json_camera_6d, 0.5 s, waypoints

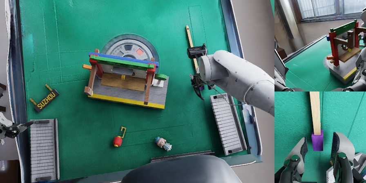R 248 -30 1153, 1 18 98, 98 -17 2, 42. L -338 35 849, 69 -70 -18, 72 69 6, 120. Camera 1147, 0 -17 -98
{"right": {"position": [0.248, -0.030, 1.153], "rotation": [-0.176, -0.968, 0.180, 0.984, -0.174, 0.022], "gripper": 0.042}, "left": {"position": [-0.338, 0.035, 0.849], "rotation": [-0.086, 0.172, -0.981, 0.717, 0.694, 0.059], "gripper": 0.120}}

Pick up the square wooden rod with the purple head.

{"right": {"position": [0.246, -0.027, 1.159], "rotation": [-0.183, -0.965, 0.185, 0.983, -0.180, 0.030], "gripper": 0.000}, "left": {"position": [-0.338, 0.035, 0.849], "rotation": [-0.086, 0.166, -0.982, 0.715, 0.697, 0.055], "gripper": 0.120}}
